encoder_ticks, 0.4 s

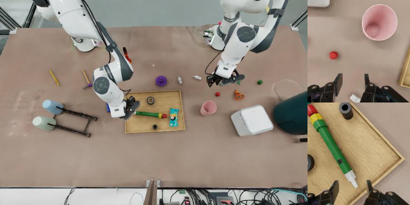R joints 41 35 -10 -98 20 137 -32, 577 -133 84, 1 15 -99, 80 -60 -9, 51. L joints -17 -8 -6 -149 4 147 -42, 430 368 154, 9 0 -100, 30 -95 3, 40. Camera 829 28 933, -34 -2 -94, 0 100 -2
2509,2441,1937,931,2270,3611,1681,51,1860,1962,1985,358,2088,3725,1571,40

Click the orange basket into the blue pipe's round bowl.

2525,2376,1899,841,2257,3588,1776,50,1888,1978,2054,364,2049,3685,1735,40
